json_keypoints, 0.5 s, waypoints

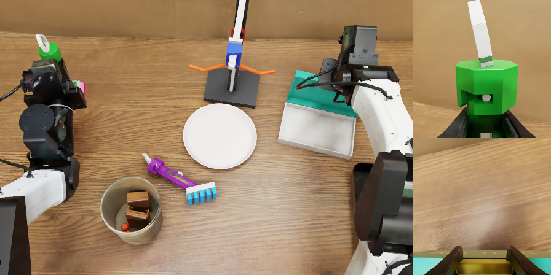R 531 -312 148, 62 -16 -77, -25 -97 0, 36. L 476 297 242, 98 20 7, 20 -98 1, 24. Camera -2 -2 867, 46 -1 -89, 1 -100 1
{"right": {"points": [457.1, -293.5, 240.4, 538.1, -285.0, 147.9, 524.0, -339.5, 147.7]}, "left": {"points": [358.2, 273.8, 233.5, 479.9, 275.6, 241.9, 471.3, 318.9, 241.5]}}

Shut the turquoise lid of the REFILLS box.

{"right": {"points": [375.8, -270.1, 215.3, 463.6, -264.5, 129.2, 449.7, -318.0, 129.3]}, "left": {"points": [358.2, 273.8, 233.6, 477.5, 287.4, 241.9, 473.6, 307.0, 241.7]}}
